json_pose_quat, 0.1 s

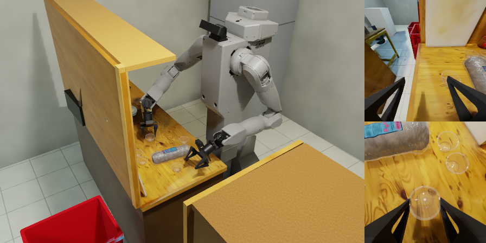R 490 -144 62, 20 49 -85, 93 -38 0, 62. L 442 248 104, 92 -1 -38, -1 -100 0, 90. Camera 1227 1330 1292, -46 -69 -56, -83 56 0
{"right": {"position": [0.490, -0.144, 0.062], "rotation": [0.154, -0.797, -0.537, -0.229], "gripper": 0.062}, "left": {"position": [0.442, 0.248, 0.104], "rotation": [0.002, 0.832, -0.003, 0.555], "gripper": 0.090}}

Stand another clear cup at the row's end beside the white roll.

{"right": {"position": [0.519, -0.145, 0.063], "rotation": [0.151, -0.804, -0.524, -0.236], "gripper": 0.057}, "left": {"gripper": 0.089}}
